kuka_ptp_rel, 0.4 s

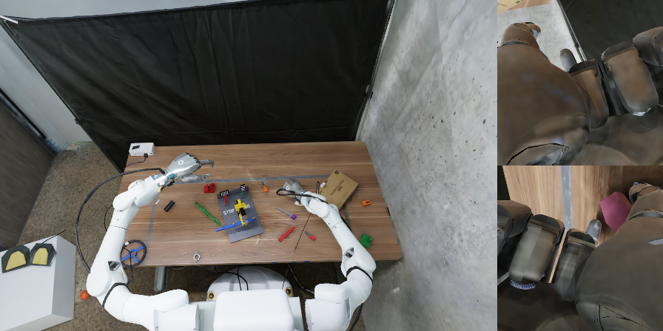R joints -24 -45 -43 -77 -90 24 3, 669 -250 16, 51 -38 -77, -70 -70 -12, 44, tips -45 -139 233, -43 -193 235, -13 -144 130, 6 -146 130, 25 -150 123. L joints 22 66 26 -93 8 -42 -9, 573 155 395, 29 -62 -73, 69 -39 61, 30, tips -36 143 235, -36 180 235, -12 143 138, 9 144 134, 28 149 125. Camera -86 2 1391, 56 -1 -83, -4 -100 -2

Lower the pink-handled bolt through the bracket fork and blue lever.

R: PTP_REL {A1 -0.08, A2 -0.07, A3 0.01, A4 -0.15, A5 0.03, A6 -0.20, A7 -0.07}
R: GRIP(0.0)
R: SET_thumb({thumb_x 5.8, thumb_y -11.0, thumb_z -3.0})
R: SET_index({index_x 4.1, index_y 13.6, index_z -2.6})
L: GRIP(32.1)
